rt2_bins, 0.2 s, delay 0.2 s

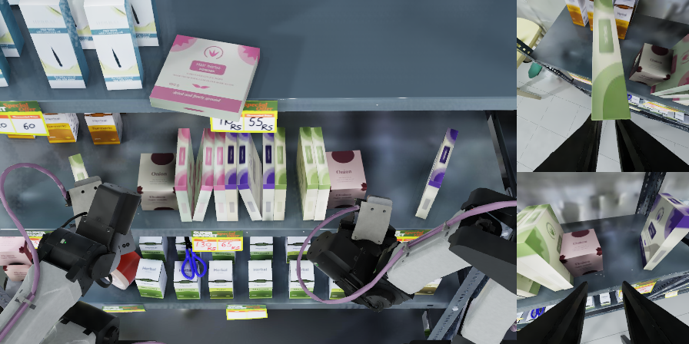R 248 -154 78, 90 -17 -40, -20 -98 -2, 44. L 190 314 148, 63 25 -73, 35 -94 -2, 21. Camera -340 44 1103, 56 0 -83, 0 -100 0

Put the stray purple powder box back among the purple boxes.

0 130 112 133 129 130 119 99 124 119 131 126 132 126 230
